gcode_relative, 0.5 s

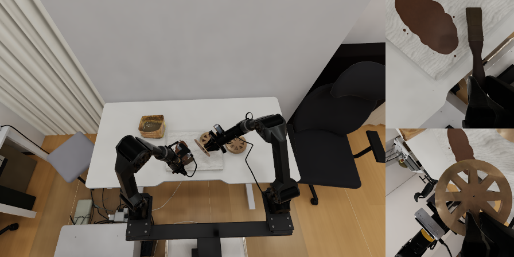R 275 -14 166, -28 84 -46, -48 -54 -69, 14. L 189 138 121, 9 -9 -99, -72 -70 0, 20. Camera -189 45 1166, 51 1 -86, -3 -100 -3

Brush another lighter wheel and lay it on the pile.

T1 G91 G1 X0.0 Y0.0 Z0.0 A0.0 B0.0 C0.0 S0.0
T2 G91 G1 X19.2 Y-19.8 Z1.9 A-1.6 B-2.4 C-4.5 S0.0
